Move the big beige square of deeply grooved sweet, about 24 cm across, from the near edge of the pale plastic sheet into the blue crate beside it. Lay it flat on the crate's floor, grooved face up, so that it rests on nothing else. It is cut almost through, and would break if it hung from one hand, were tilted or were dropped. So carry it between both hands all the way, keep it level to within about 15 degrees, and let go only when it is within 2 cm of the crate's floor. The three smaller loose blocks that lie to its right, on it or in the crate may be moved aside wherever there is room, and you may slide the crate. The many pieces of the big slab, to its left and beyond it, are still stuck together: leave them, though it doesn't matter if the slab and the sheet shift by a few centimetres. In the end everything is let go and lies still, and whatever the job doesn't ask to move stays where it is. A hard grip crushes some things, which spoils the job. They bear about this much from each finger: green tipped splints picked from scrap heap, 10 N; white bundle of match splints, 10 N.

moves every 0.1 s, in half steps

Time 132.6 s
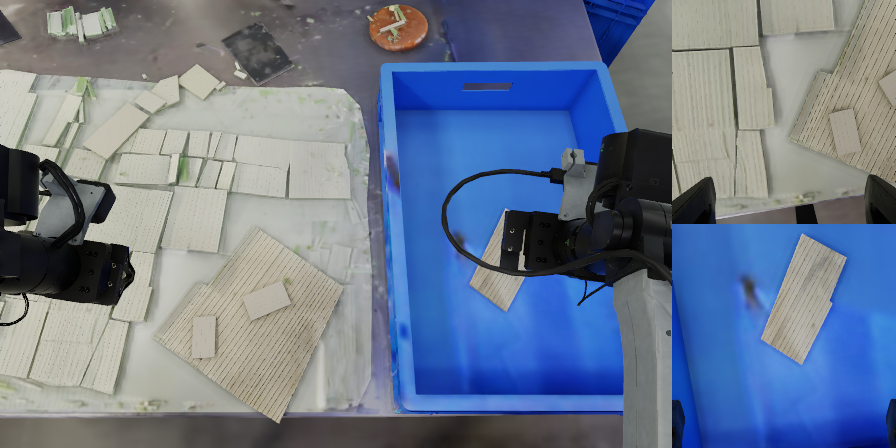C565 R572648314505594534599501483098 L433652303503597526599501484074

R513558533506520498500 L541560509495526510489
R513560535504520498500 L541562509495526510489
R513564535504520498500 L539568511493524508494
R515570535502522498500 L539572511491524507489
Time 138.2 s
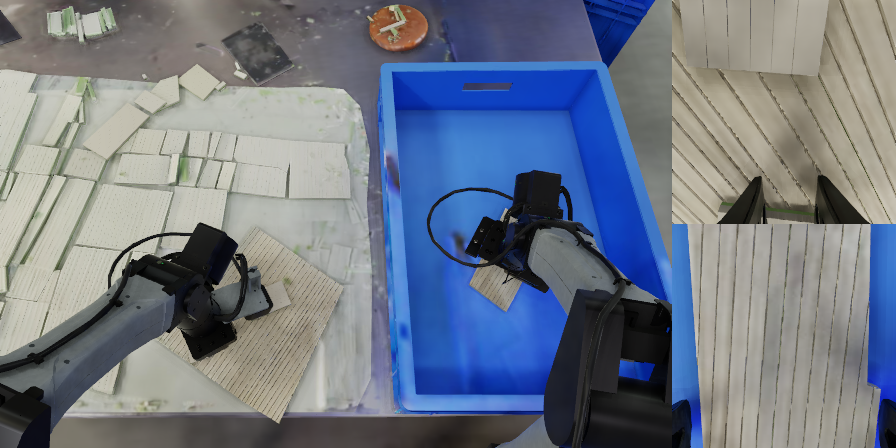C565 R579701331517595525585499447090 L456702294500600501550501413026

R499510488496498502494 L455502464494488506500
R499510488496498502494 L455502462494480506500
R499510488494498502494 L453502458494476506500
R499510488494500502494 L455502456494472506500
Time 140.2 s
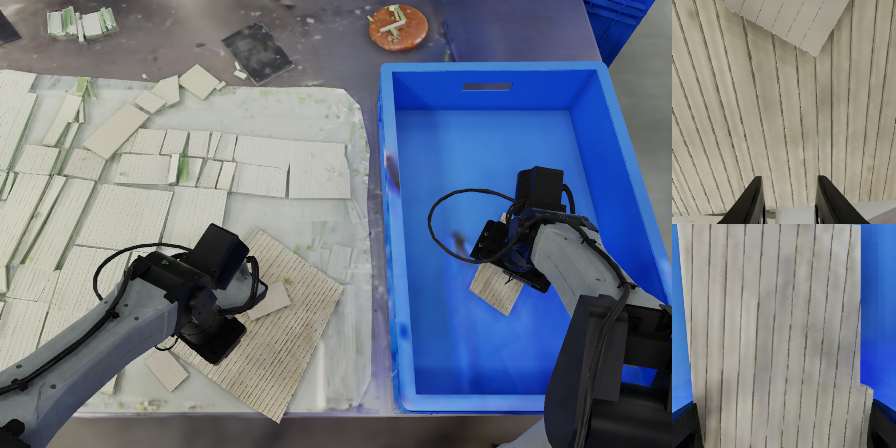C565 R579699328516597519585497447079 L459695290496600497580501440026

R503468510508498499500 L538490523502484498500
R503468510508498499500 L527492516502488498500
R503468510508498499500 L521498512502490498500
R503468510508498499500 L517502509502492498500
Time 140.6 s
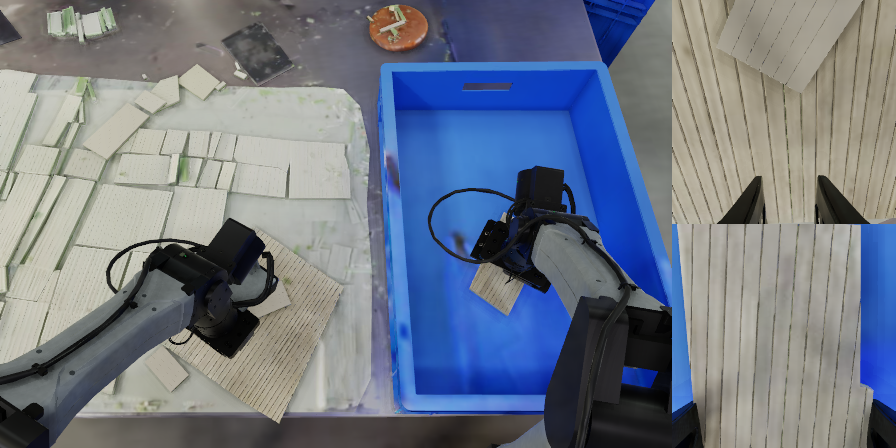C565 R579698328516597520585497447079 L463695292496600496583501444026

R503472510508500501500 L519506514502492498500
R501482508 L521506516504494498500
R500494504 L521504518504494496500
L523504518506494496500
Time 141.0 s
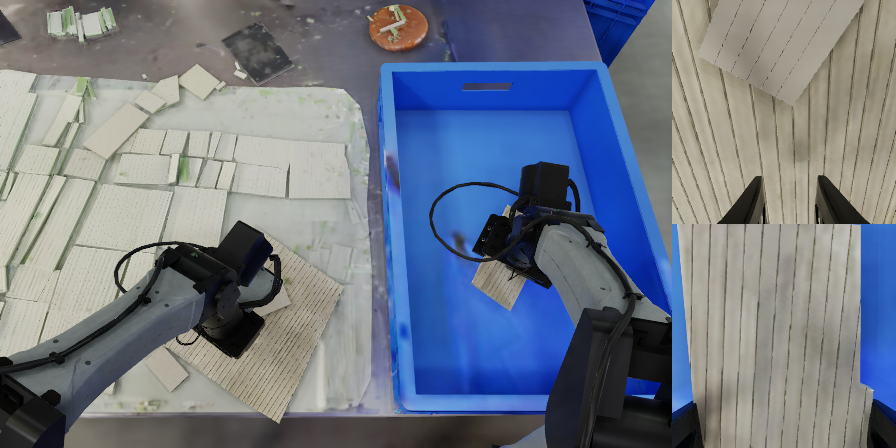C565 R579695329517596523585498447079 L465697291495600495583501444026

L519500518504494496500
L517498515504494496500
L513494515504496496500
L511492513504496496500
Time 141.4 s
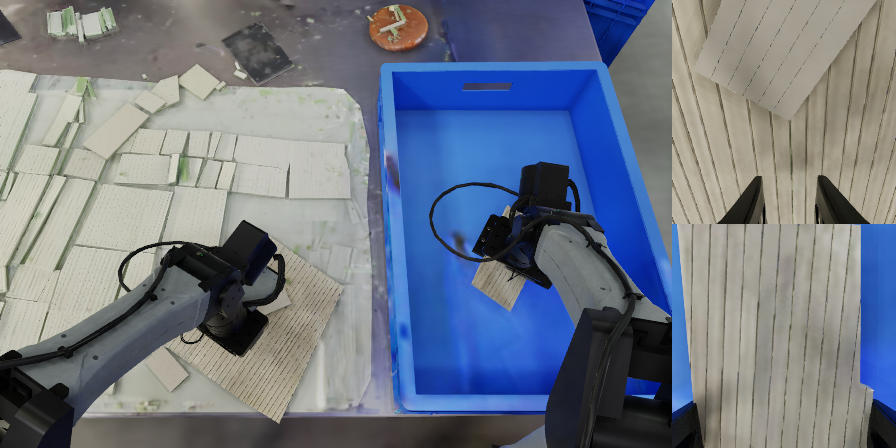C565 R579695329516596523585498447079 L466698292495600495584501445026

L509492511504496496500
L509492511504496496500
L509492511504496498500
L509492511504496498500
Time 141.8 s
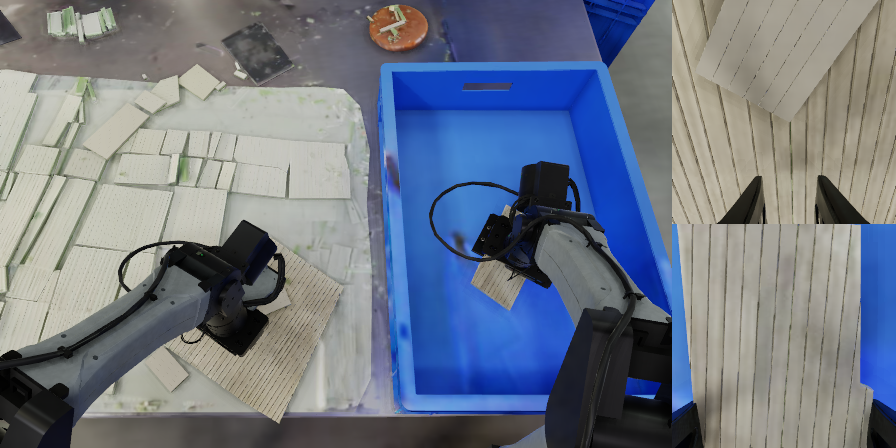C565 R579695329516596523585499447079 L466698292496600495584501445026

L509492511504496498500
L509494511
L509494509
L508494507
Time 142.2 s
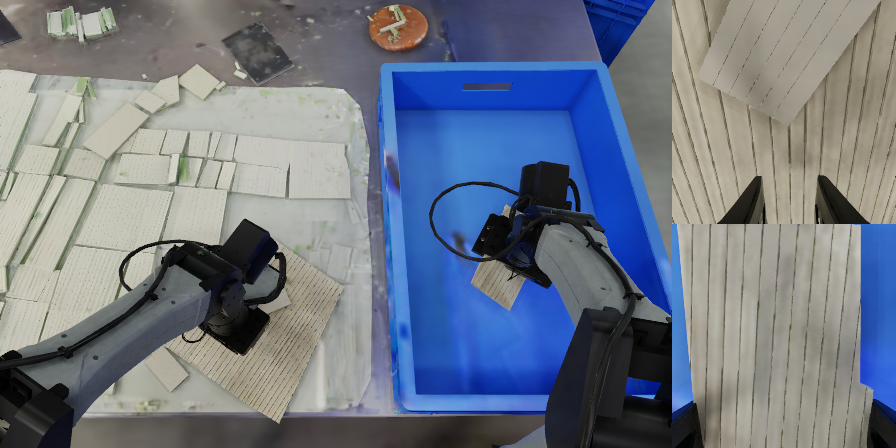C565 R579695329516596523585499447079 L467698293496600496584501446026

L506496506
L506496506
L506496506
L506496506
L506496506
L506496504
L504498502
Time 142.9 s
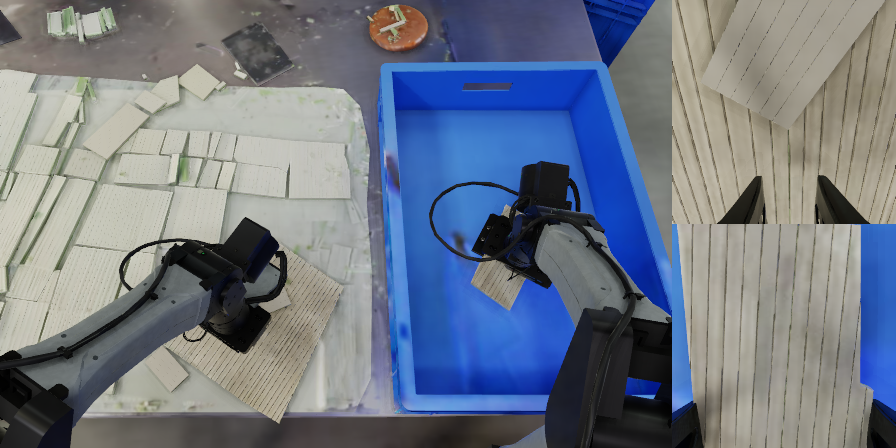C565 R579695329516596523585499447079 L467697294496600497585501447026

hold
hold
hold
R502500526 L500506500
R502500550 L500514500
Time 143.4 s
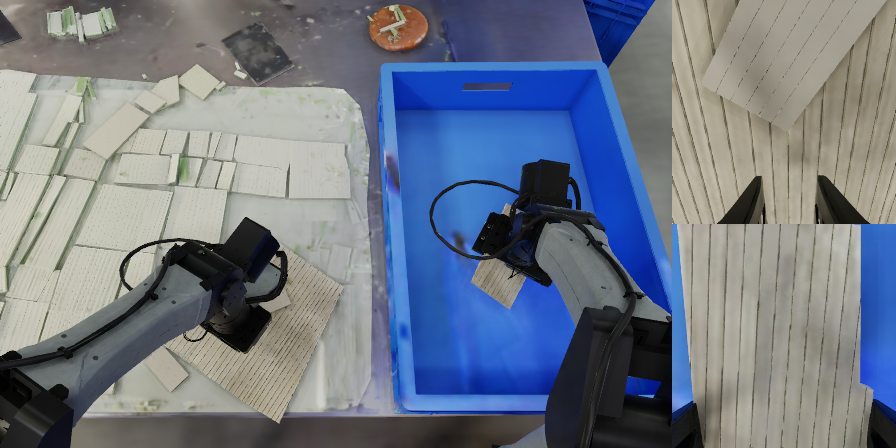C565 R579694331516596524585499447079 L467697294497600497585501447026

R502500576 L500518500
R500508580 L498522498
R493512560494500500500 L496520494
R491512559492500499500 L495520490
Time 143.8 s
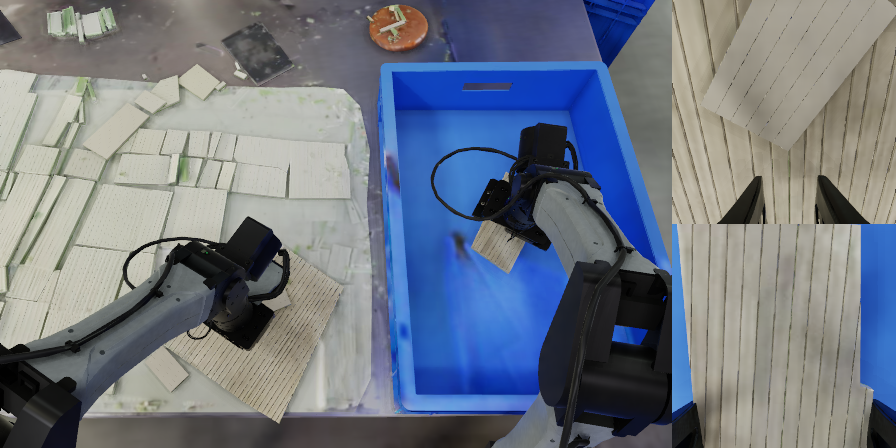C565 R580693345516595526585500448079 L468699295497600498585501447026

R493512562492500499500 L493522487
R498512556494502500500 L491522487
R498516556494502500500 L493522489
R495516558492502499500 L494520494
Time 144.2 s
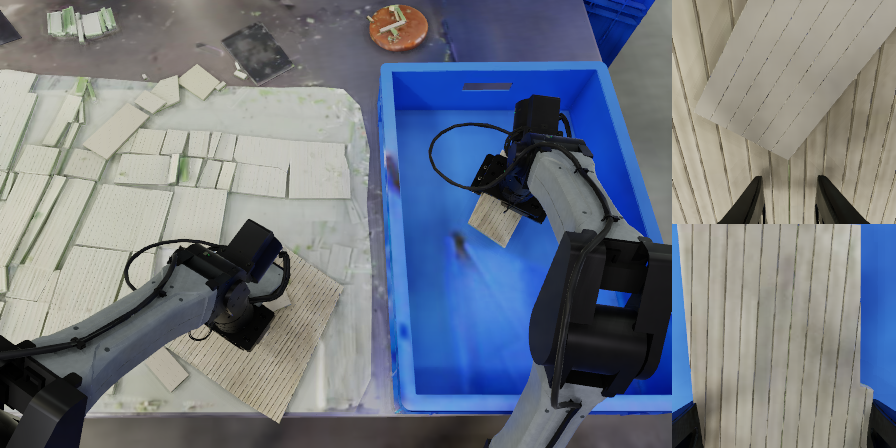C565 R580692357515595526586501448079 L468701295497600498585501447026

R496516554492502499500 L496518494
R493518558492502497500 L500514500
R494520556490502499500 L504510506
R496520546490502497500 L505508508
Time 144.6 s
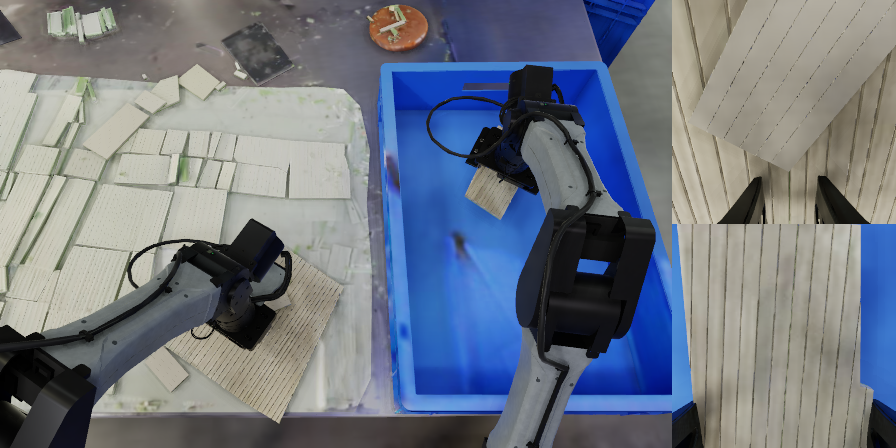C565 R580691369515595527586501448079 L468702296497600497585501447026

R496534526490502497500 L511508517
R496548504488502499500 L516508525
R496554496488502499500 L522508532
R498554496490502497500 L523508534
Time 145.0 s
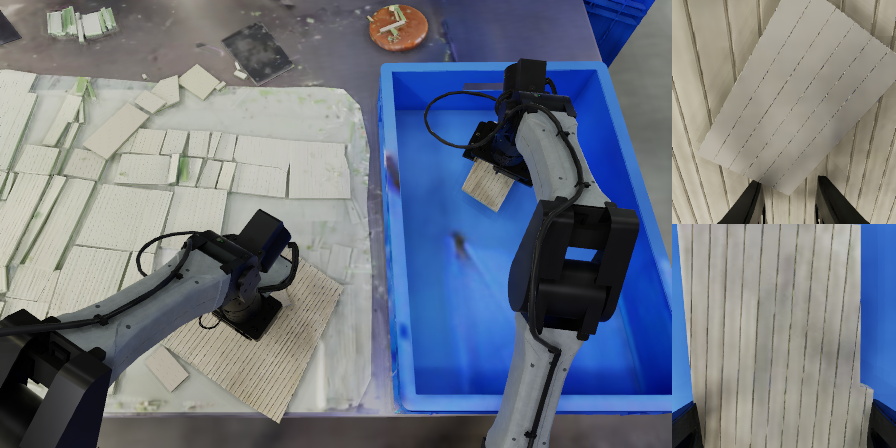C565 R579694373515596525586500448079 L470702299496600496585501447026

R498546496494502498500 L523508534
R498540498 L521508534
R498540498 L521508534
R496546494 L521508534
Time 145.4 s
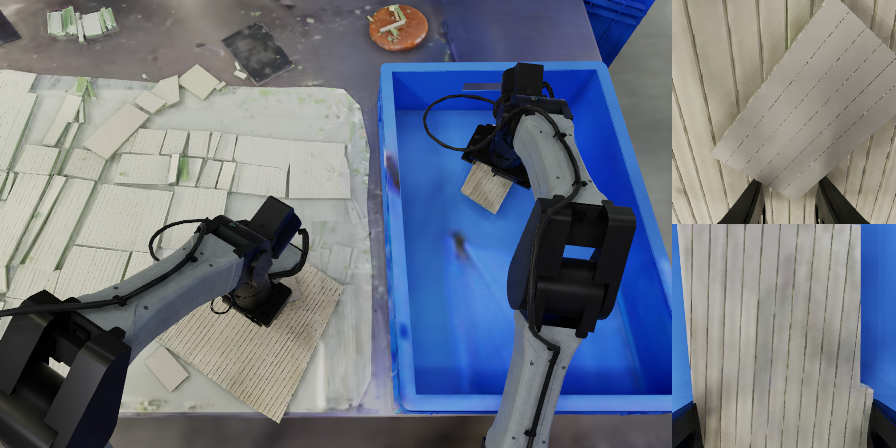C565 R580697374515596525586500448079 L474702304496600496585501447026

R496544494494502498500 L522508532
R498538494494502498500 L522508532
R498534496496502498520 L522508530
R498530496496502498520 L520508530
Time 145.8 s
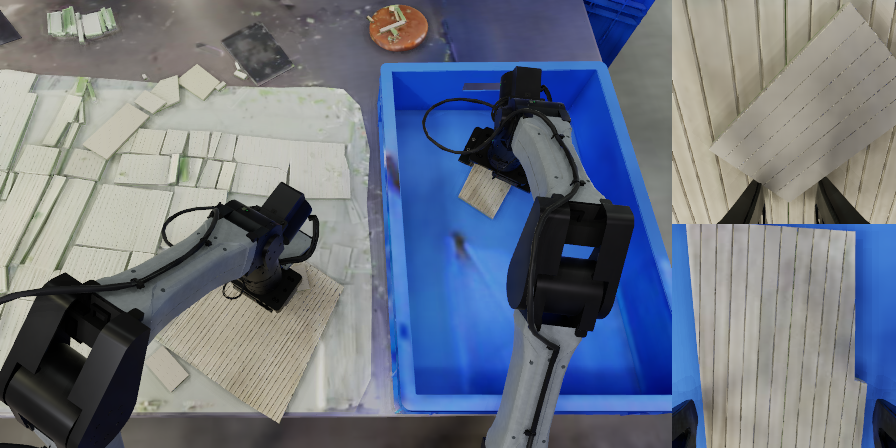C565 R579699373515596524586500448085 L477702309497600497585501447026

R498528496496502498513 L518510529
R496528494 L518510527
R496500494 L518510527
R496472494494502498500 L518510526
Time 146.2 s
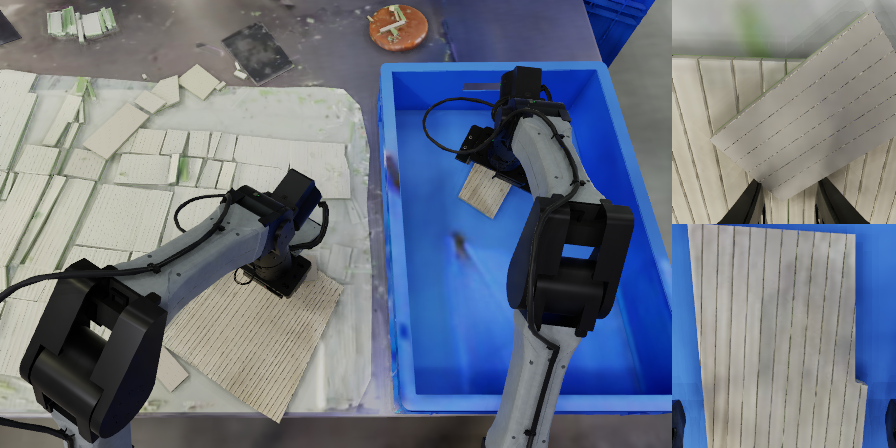C565 R579698373515596524585500448097 L481702316497600498585501447026

R493444485 L516510523
R490428475 L514510521
R489440467494502498500 L509510515
R480436446496502500500 L507510513
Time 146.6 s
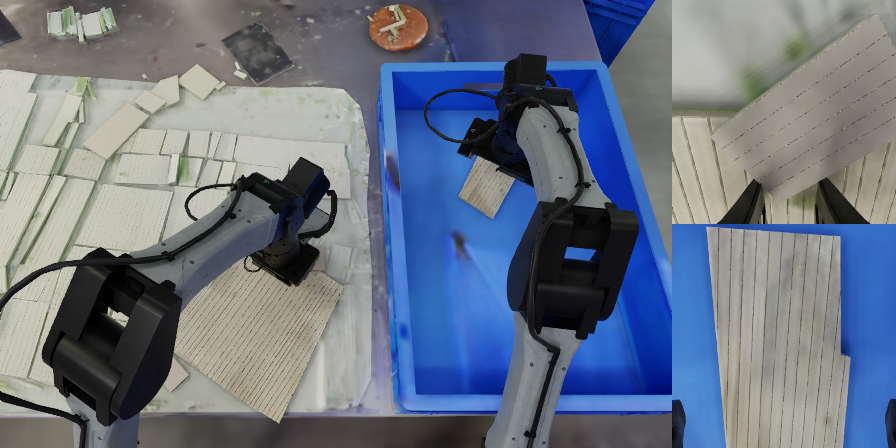C565 R579691371514597522585499448097 L484702320497600498585501447026

R475432436502502500500 L507510511
R468436419502502502500 L509510513
R475452442 L505510508
R472460448504500502495 L506510506
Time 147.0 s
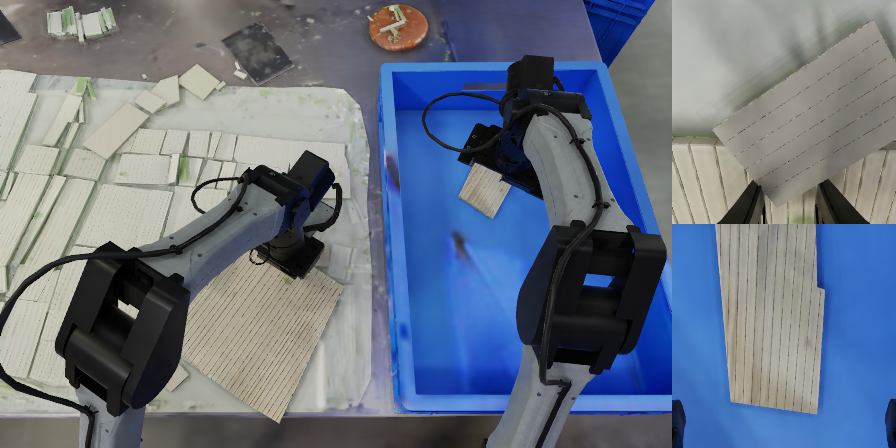C565 R575682361514596523585500448097 L486702323498600498585501447026

R469468441502500504495 L506510506
R462470421500500506495 L509510513
R469466441504500506500 L505510508
R468462443506502506495 L506510506
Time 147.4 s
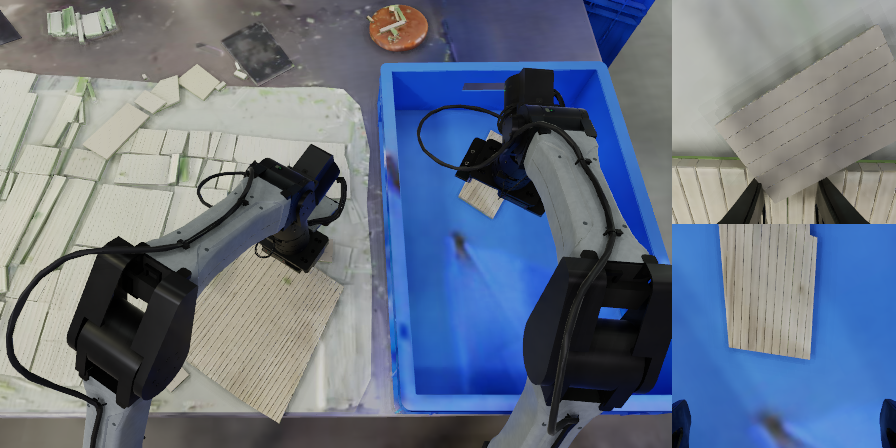C565 R571677351512597522585502448091 L487702325498600498585501447026

R469464439504502506500 L506510506
R462468421502502506500 L509510511
R467474437502500506500 L505510508
R467472435502500506500 L506510506
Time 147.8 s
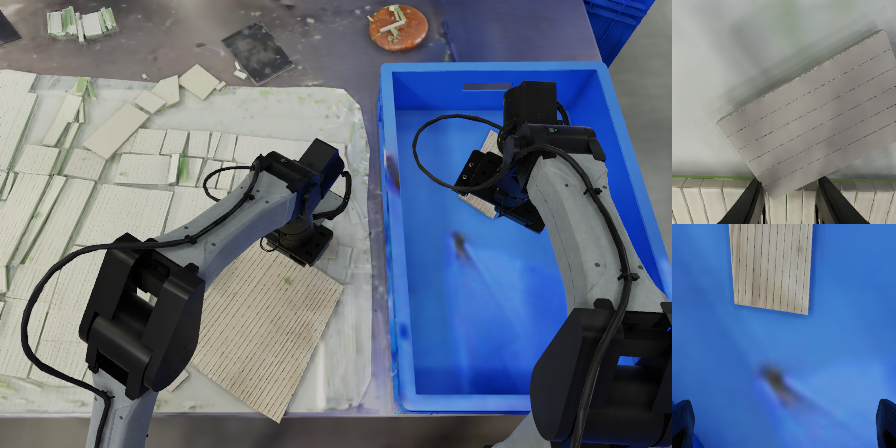C565 R567671342510596525585505448088 L489702328498600499585501447026

R467474431500502506500 L506510506496500502500
R461476415497502508500 L507510511
R467478431498502506500 L504510506
R461478433497502508495 L502502504
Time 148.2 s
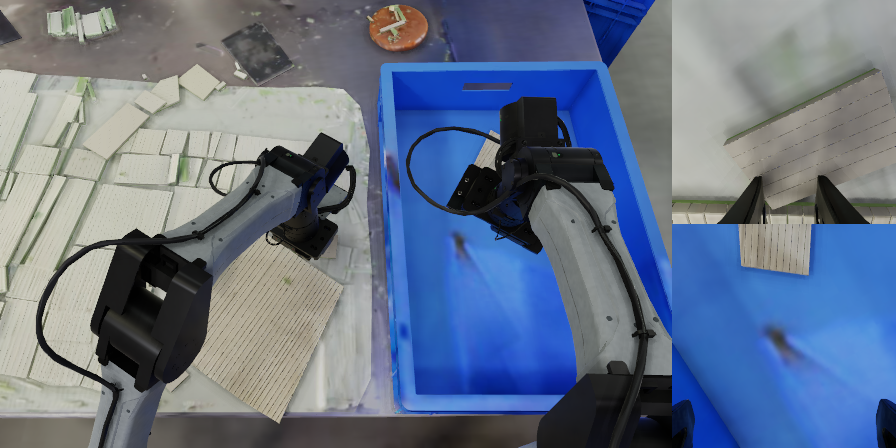C565 R563666334508596526585507448088 L491702331498600500585501447026

R455484430495502508495 L500494500
R444488417493500508494 L500488500
R455490432496502506500 L498494498
R453492438496504506494 L491484489494500504500
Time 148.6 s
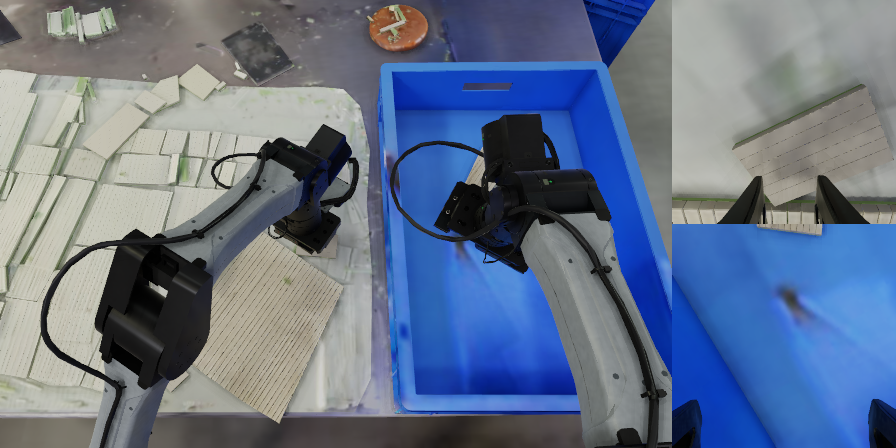C565 R555662324504596527586511449080 L492700333499600501585501447026

R447498440496504506500 L487472483494500504500
R433502433493504508500 L483458481494500504500
R450500444496504506500 L487458485
R450502450496508504500 L468460477498502498508
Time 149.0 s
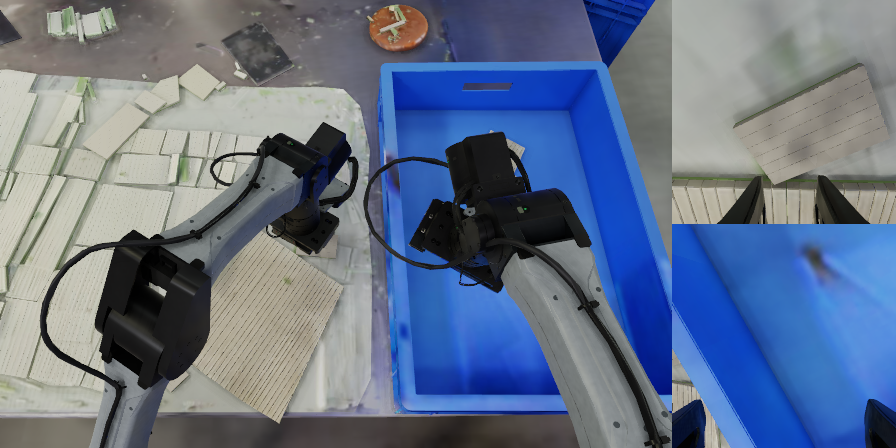C565 R546660318501596527586513451077 L491698331497600498585501447026

R443508453496508504500 L447462466500502494508
R426512450496506504500 L431460454501502490505
R449510458496508502500 L444460474505502486500
R455508462498510500495 L445466480507502483510
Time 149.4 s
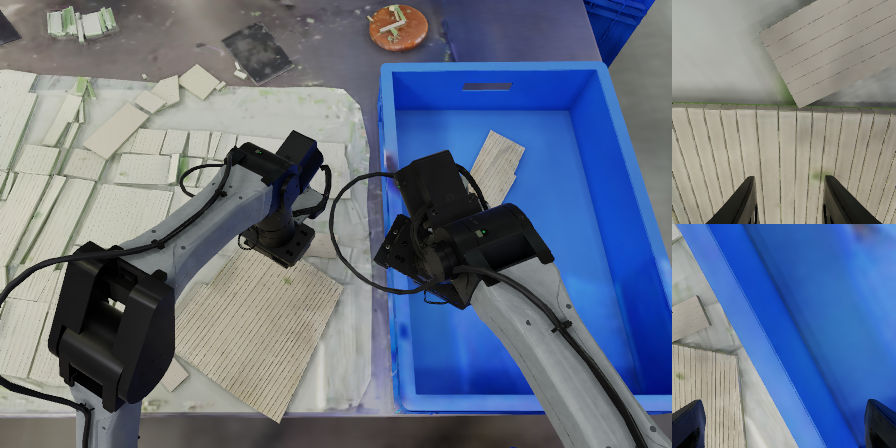C565 R533660312496596526586517452076 L482694324498600496585499448035

R451508464498512500495 L444478474507506483510
R437510461498510500494 L431486458505506482506
R452510468498508500500 L448482472507506485500
R456510472498510498495 L450480476509506483510
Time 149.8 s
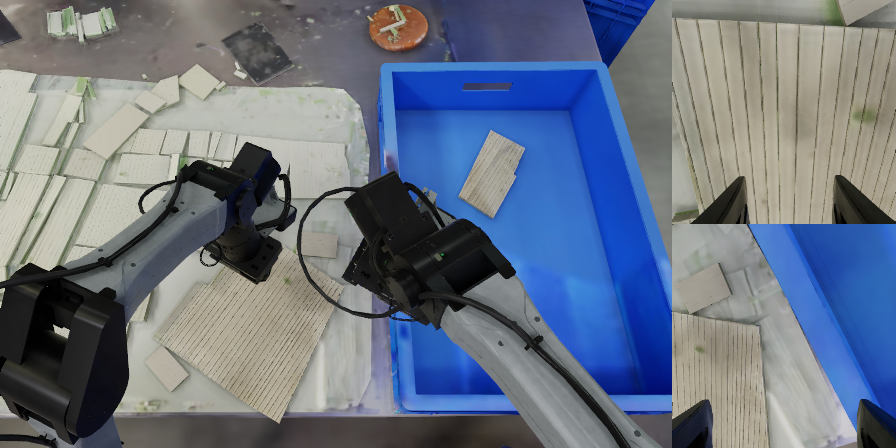C565 R522660306494596526586519452070 L471693318503600496585495448045

R450510472500512498500 L448482472510508481510
R434510469500510498500 L433486457506508480506
R448508478500508498500 L446484468505506482500
R449506484502512498495 L450484472507508483510
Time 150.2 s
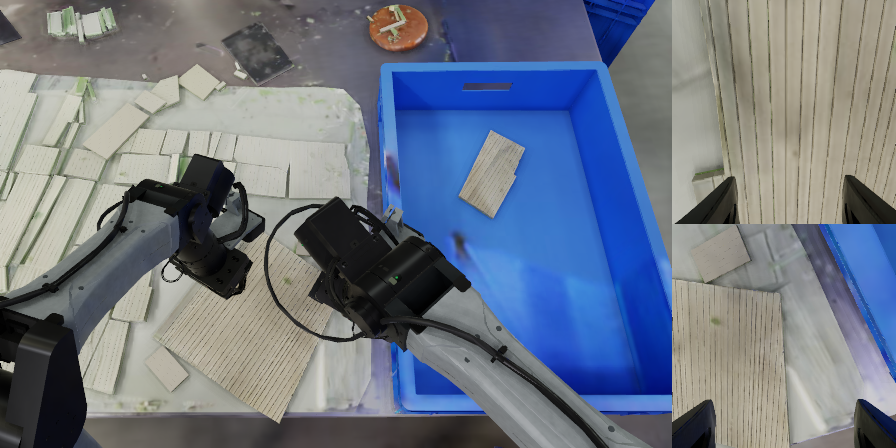C565 R512660301492596525585520452067 L461692313509600497585491448054

R445506484502512498495 L449486466507510483510
R430506476502510500500 L436490453506508480506
R447508482502508500500 L449488464505508484500
R457526487502510498500 L468500473507510485509
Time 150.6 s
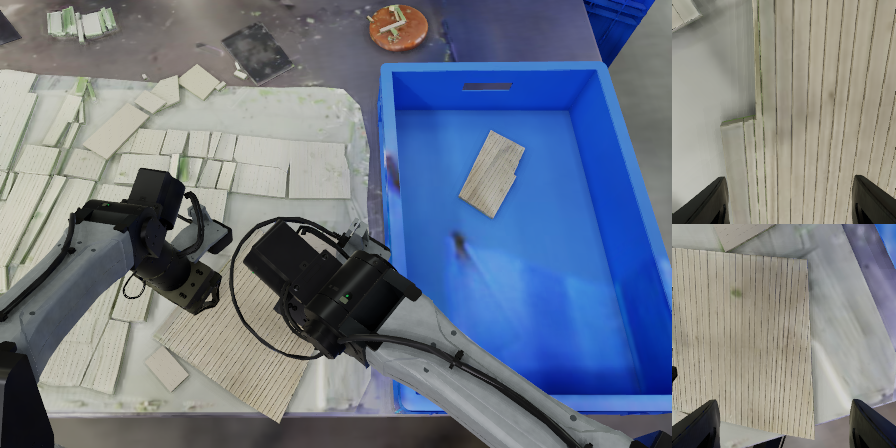C565 R502660297490596525585521451063 L451692308514599498585487449061

R457542489504510498500 L482518478507512485509
R445558488506508498500 L480532472505510482505
R459582491504506498500 L485520483505506484500
R482598499504508496500 L496502496509506489500
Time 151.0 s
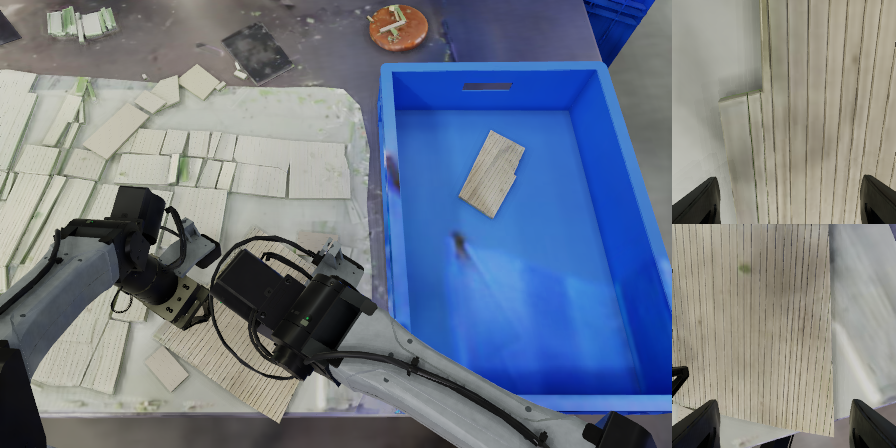C565 R494668293490596525584522450063 L447697304519598497583482447069

R497604508504508496500 L508490503509508491500
R497576512506506498500 L508490499507506491500
R495568512508504501500 L508490497505504492500
R495560512508504501500 L506490496505504492500
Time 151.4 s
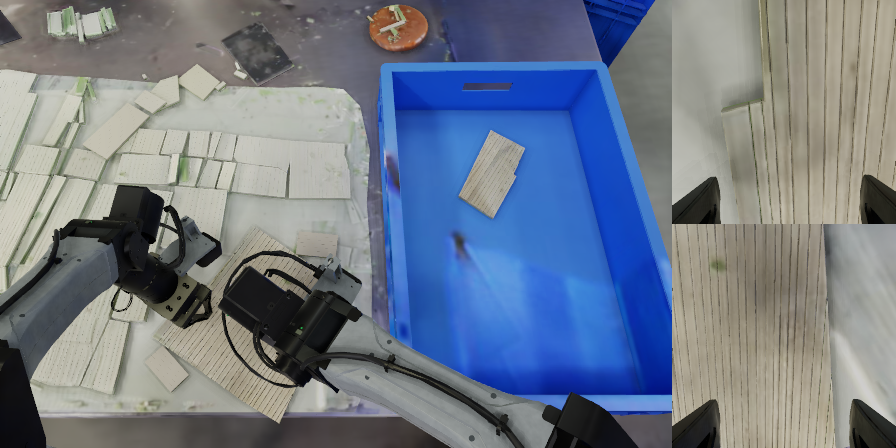C565 R493680294490596525583522449063 L447697305520598499582482446069

R499564508506504498500 L504490494504502494500
R502558506504502496500 L504490494504502494500
R504550506504502496500 L504490494504502494500
R506542504504502494500 L504490494504502494500
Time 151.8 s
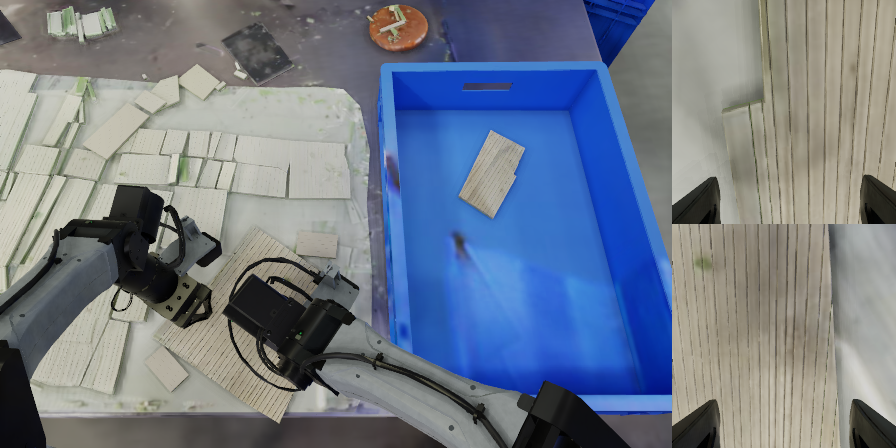C565 R492686294489596526582523448063 L447697305520598499582482445069

R508540503504502494500 L504490494504502494500
R510540501504502494500 L504492494502502494500
R512540499503502492500 L502498494
R512538499503502492500 L500502496
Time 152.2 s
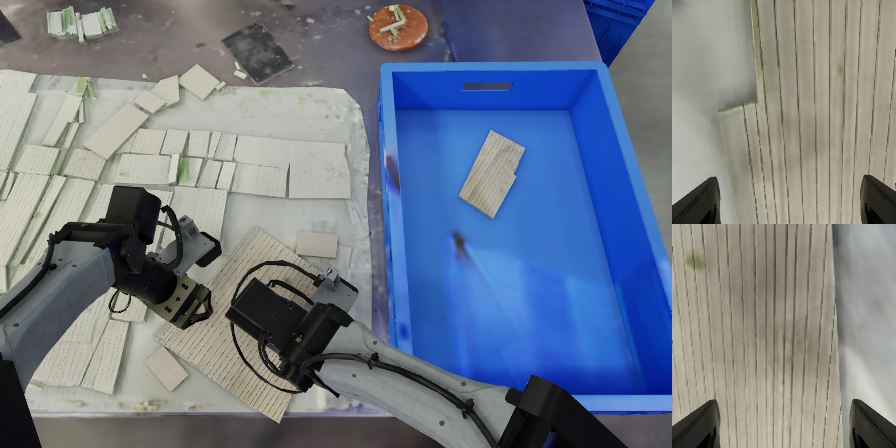C565 R492689294488596526582524448063 L448695305522598501581482444069

R510538501503502492500 L500502496
R512534499503502492500 L500502496
R514528499503502492500 L500502496
R514522497503502492500 L498502496
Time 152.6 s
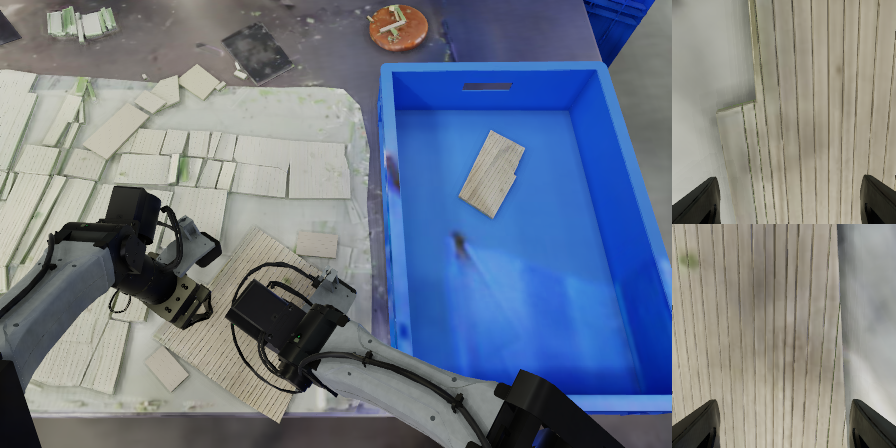C565 R491691295488596526582524448063 L448695305522597501581482444069

R516520497503502492500 L498502496
R516520497503502492500 L498502496
R516520495503502492500 L498502496
R516520495503502492500 L498504496
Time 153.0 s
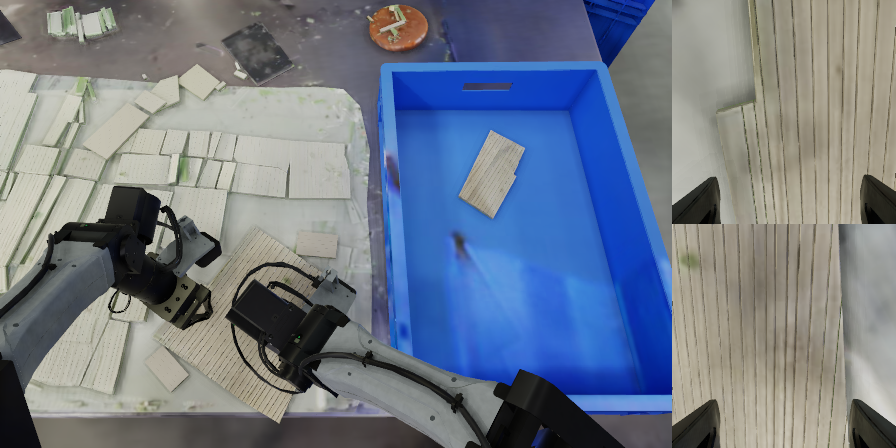C565 R491692295488596527582525448063 L448695305523597501581482444069

R516520495503502492500 L500502496
R516518497503502490500
R516518497503502490500
R516518497503502492500
R516518497503502492500
R516518497501502492500
R516518495501502492500
R516518495501502492500
R516518495501502492500
R516518495501502490500
R516518495501502492500
R514516495501500492500
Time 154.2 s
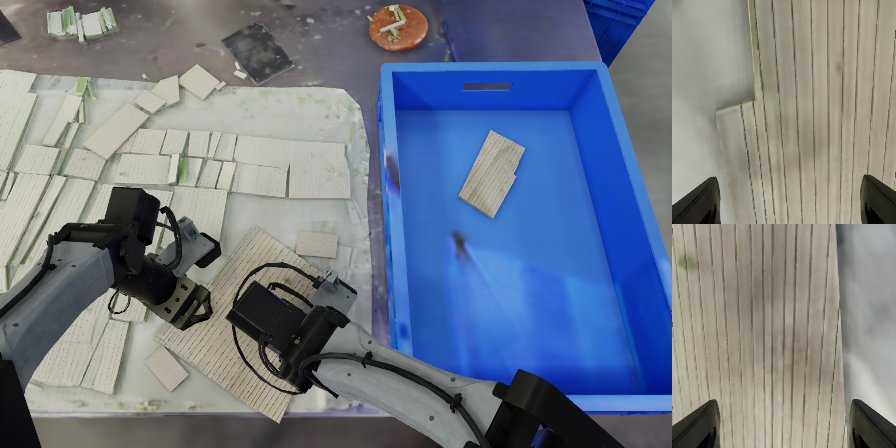C565 R492692295488596527582525448063 L448695305523597500581481444069

R514516495501500492500
R512514497501500492500
R512514497501500492500
R512514497501500492500
R512514497501500492500
R512514497501500492500
R512514497500500494500
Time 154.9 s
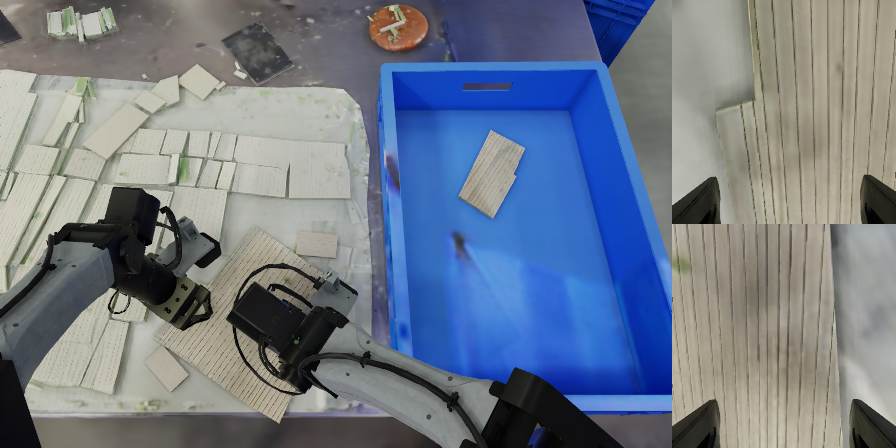C565 R492693295489596527582524448063 L448695305523597500581481444069

R510510497
R506504498
hold
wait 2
R498510500 L498512504
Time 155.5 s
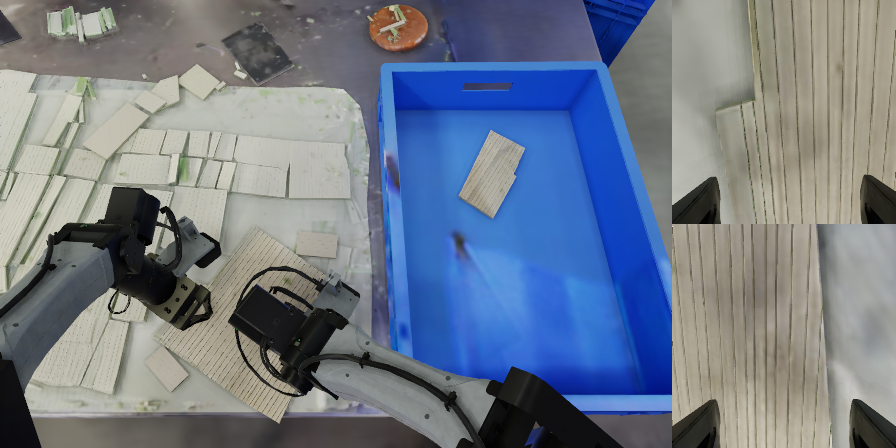C565 R493694294491596527582522448063 L448695305523597500581481444069

R498520502 L498520506
R498524502502498500500 L498526506
R498524502 L498530506
R496520504 L498530504
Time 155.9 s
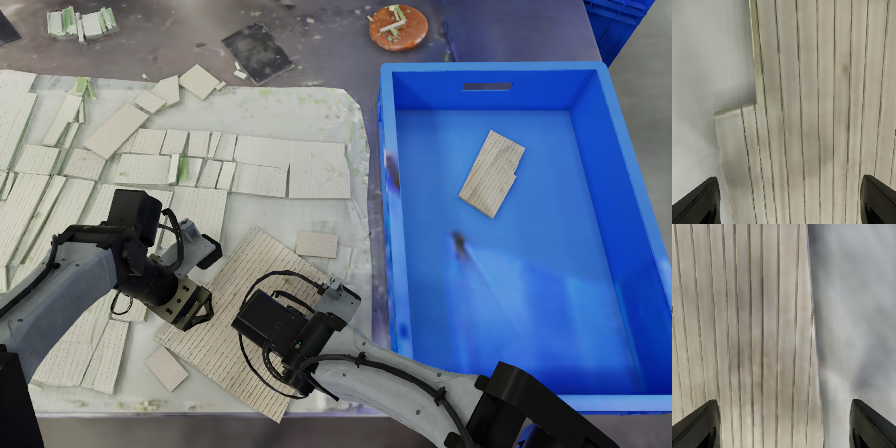C565 R494698294492596527583521448063 L448698305523597500581481444069

R492514503 L498526504
R492514503 L498526506
R494516504 L498526506
R496516502 L498526504
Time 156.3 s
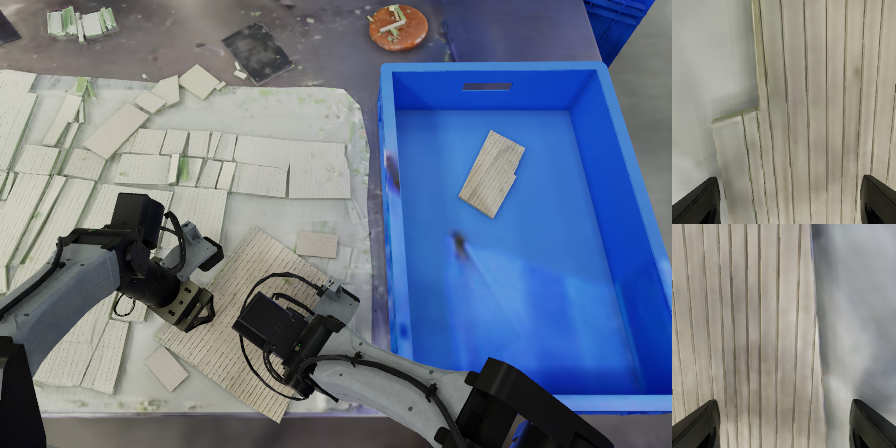C565 R494700294492596527583522448063 L448700305523597500581481444069

R496510502 L498520504
R498508502 L498516504
R498508502 L498512504
R498510500 L498512502
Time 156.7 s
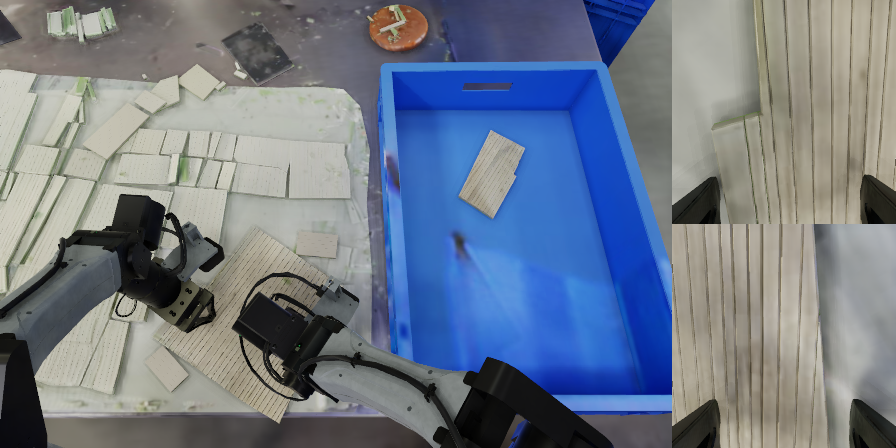C565 R493700294491596528583522448063 L448701305523597501581482444069

R498508500 L498512502
R498510500 L498512500
R498510500 L498512500
R498510500 L498512500
R498510500 L498512500
R498510498 L498512500
R498510498 L498510500
R500510498 L498506500
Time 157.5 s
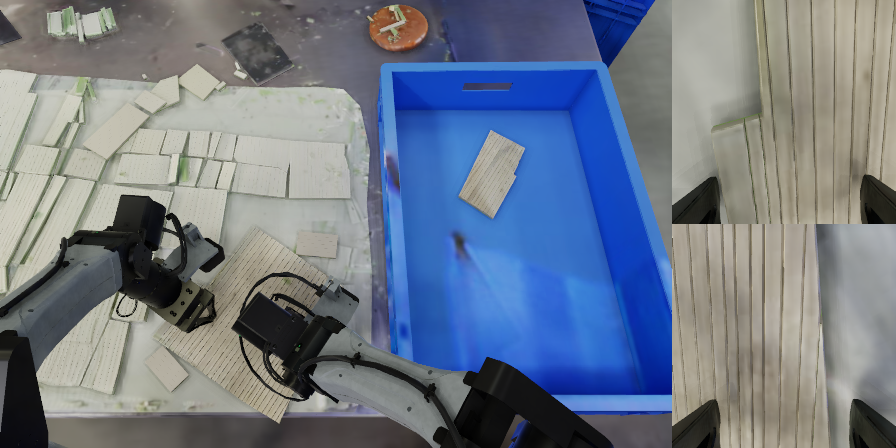C565 R493700295491595528583523449063 L448702305523597501581481444069

R500510498 L498506500
R500510498 L498506500
R500508498 L498506500
R500510498 L498506500
R490508503 L498506496500514502500
R483506507 L501506490502526502500
R485506507 L499506488502538504500
R490506505 L497506488502544504500
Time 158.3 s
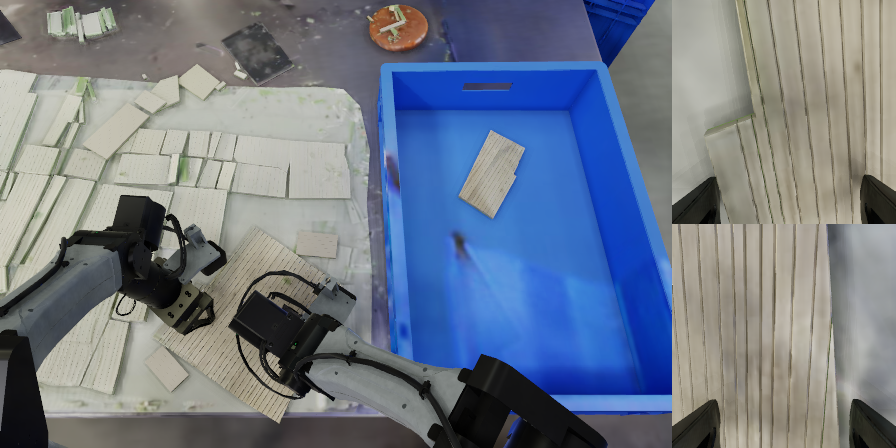C565 R492700295492595529583523449063 L448702305523597500575483436069

R477498508499498508500 L508506479500548502500
R461490517503498514500 L518504471498552498500
R446480524506498523500 L525504466496556494500
R434472529510496527500 L529502462495558490500
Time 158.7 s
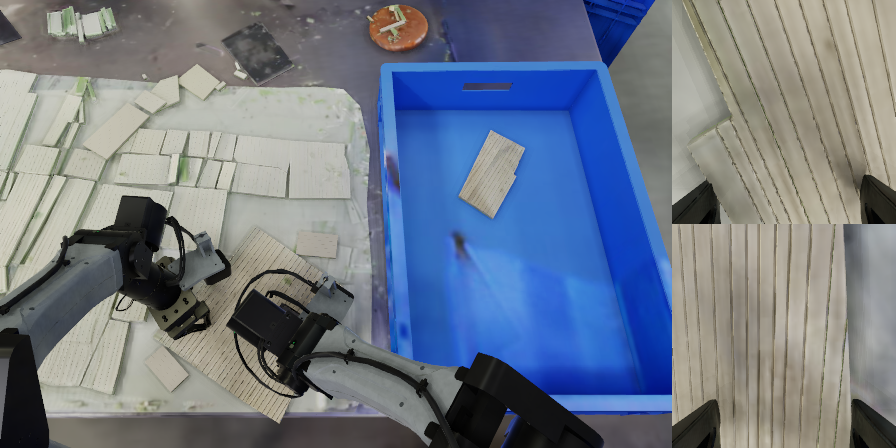C565 R491700296491595530583524449063 L447702304522598499562485423069

R425466530510496531500 L534502457491552485500
R415458535513496537500 L542502453487546481500
R415458535513496537500 L544500453485534481500
R415456535513496537500 L546498453483526481500
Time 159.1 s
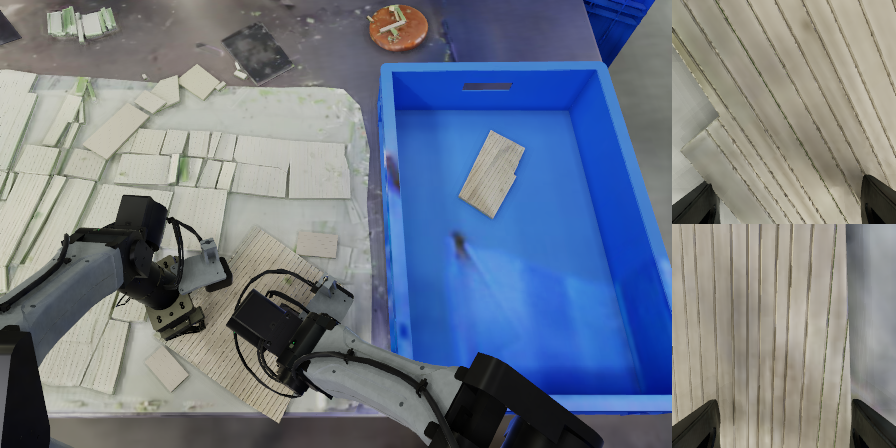C565 R491700296491595530583524449063 L445703303519598498549489413070

R421438534513496535500 L548482452483520481500
R425418534511496535500 L550466450485518483500
R433396533513496535500 L556446452487518485500
R439374537515496537500 L562426457491514485500
